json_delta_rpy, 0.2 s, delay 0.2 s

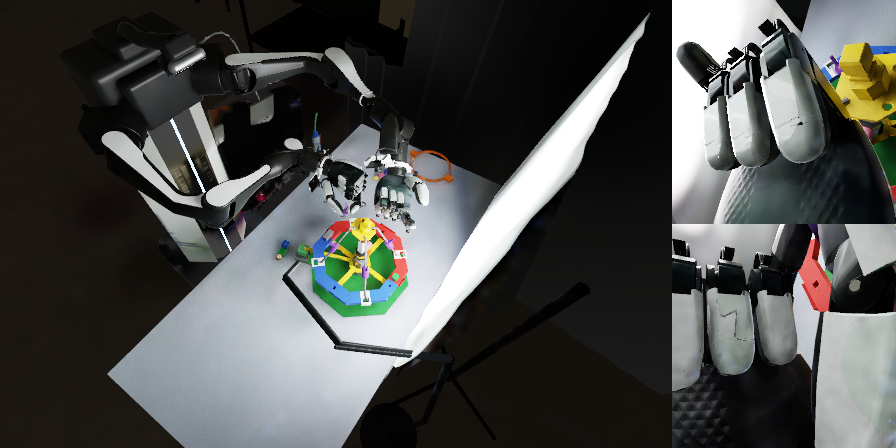R 442 141 225, 61 -60 -52, -70 -72 0, 14, tips 39 87 65, 40 49 70, 23 74 8, 39 72 -5, 53 72 -17. L 623 168 360, 96 -16 23, 10 -57 -82, 40, tips 29 -105 73, 31 -40 76, 20 -74 9, 32 -73 -5, 47 -73 -20. Camera 792 -290 1024, -36 40 -84, 74 67 0

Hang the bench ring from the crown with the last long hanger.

{"right": {"position": {"x": 3.7, "y": 4.0, "z": -5.6}, "rotation": {"roll": -0.4, "pitch": -0.5, "yaw": 0.0}, "grip": 0.00}, "left": {"grip": 0.48}}
